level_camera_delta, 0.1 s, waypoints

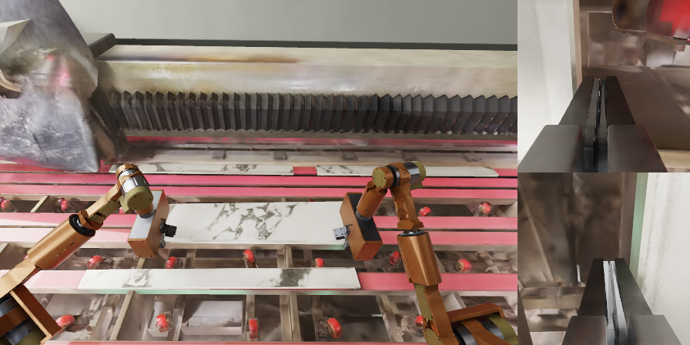R 267 638 388, 0 100 2, -1 -2 100, 0. L -273 638 391, -1 100 3, 3 3 -100, 0. Base. Camera 651, 1 67 74, 100 -1 0

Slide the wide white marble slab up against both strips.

R498500503501500500500 L500500502 B500500500
